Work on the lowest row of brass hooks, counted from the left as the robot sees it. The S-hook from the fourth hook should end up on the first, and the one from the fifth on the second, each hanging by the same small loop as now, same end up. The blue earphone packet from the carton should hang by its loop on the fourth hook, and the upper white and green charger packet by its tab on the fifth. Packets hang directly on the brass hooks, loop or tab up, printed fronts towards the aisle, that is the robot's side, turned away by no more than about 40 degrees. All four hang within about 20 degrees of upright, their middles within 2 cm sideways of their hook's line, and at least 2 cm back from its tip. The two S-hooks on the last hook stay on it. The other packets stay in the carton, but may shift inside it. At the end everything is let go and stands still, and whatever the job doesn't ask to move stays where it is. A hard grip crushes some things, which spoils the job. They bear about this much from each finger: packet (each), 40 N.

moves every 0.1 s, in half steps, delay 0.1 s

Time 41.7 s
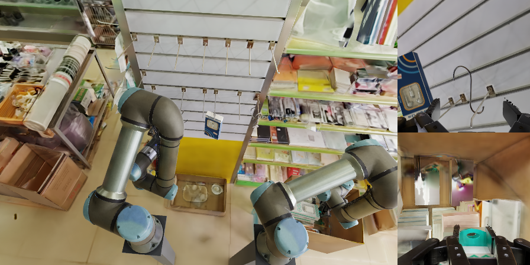C557 R693865340491596472476471408040 L472744420549514586422464551087

R518384497
R518366497
R512350501
R504350506502498498490
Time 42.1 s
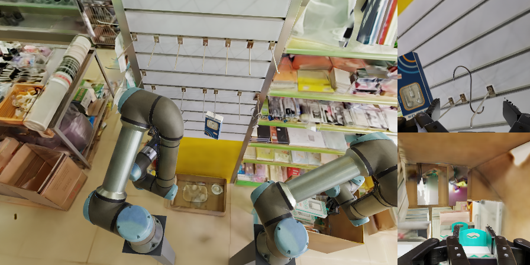C557 R695845339491596472476471408040 L472744420549514586422464551087

R478362520507490493490
R455376534511484489490
R420398553515478485490
R407410562517474483490
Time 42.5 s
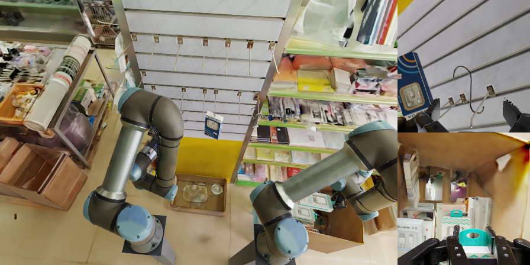C557 R690821343497597476481476405040 L472744420549514586422464551087

R391422569520470480490
R391424571520470480490
R387424571520472480490
R387424571520472480490
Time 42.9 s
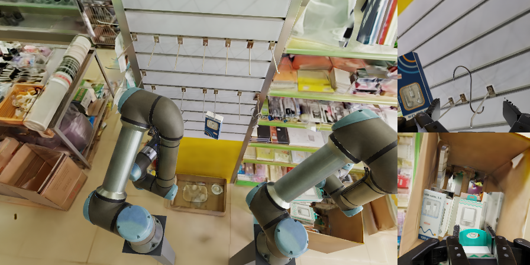C557 R671807355512599489496489401040 L472744420549514586422464551087

R387424571520470480490
R387424571520470480490
R387424571520470480490
R387424571520472480490
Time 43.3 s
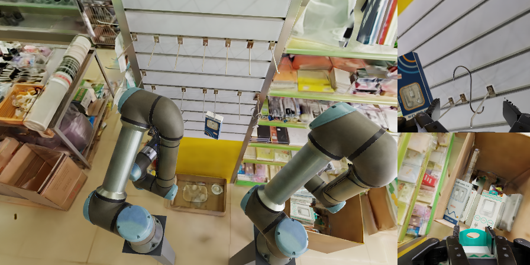C557 R650793368525597505514501401040 L472744420549514586422464551087

R387424571520470480490
R385424572520470480490
R385424570520470478490
R385424570520472478490
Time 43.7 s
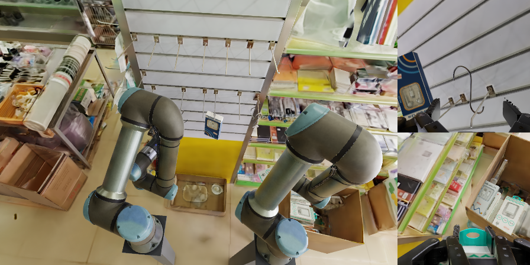C557 R630780381534591522533511406040 L472744420549514586422464551087

R387424569520472480490
R385424570520470480490
R387424567522468478490
R387422565524466476490
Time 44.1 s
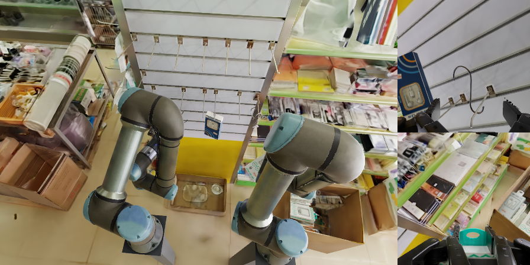C557 R609766393539582540551517416040 L472744420549514586422464551087

R390422559526462476490
R390424555526460474490
R394426549528458472490
R395428545530458471490
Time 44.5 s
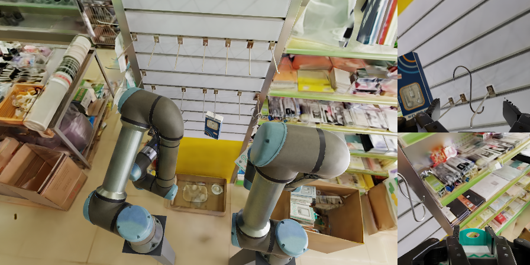C557 R589752404539568562572519434040 L472744420549514586422464551087

R401430536532454469490
R402434532532454469490
R406436528532452469490
R410438525532454469490
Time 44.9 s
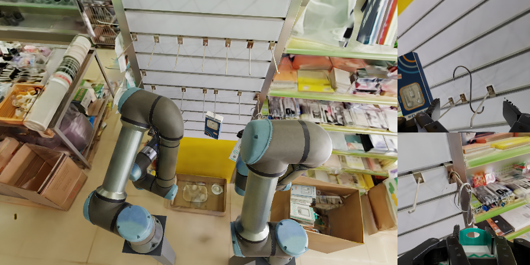C557 R571740411529546584591514461039 L472744420549514586422464551087

R423446520528460474490
R435454517522466476490
R457470512515478485490
R471480508511484489490
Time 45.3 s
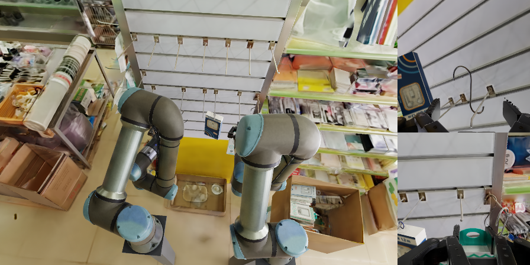C557 R558730414513528595599503485039 L472744420549514586422464551087

R486492503506494498490
R494494500
hold
hold
